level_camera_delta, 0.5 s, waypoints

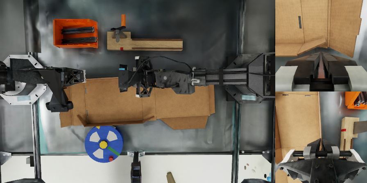R -5 818 33, -44 90 7, -2 -9 100, 2. L -255 810 28, 0 100 1, -100 0 -5, 0. Camera 864, 1 100 -3, 100 -1 0

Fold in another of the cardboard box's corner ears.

R503506499501499498498 L512503466500500500500
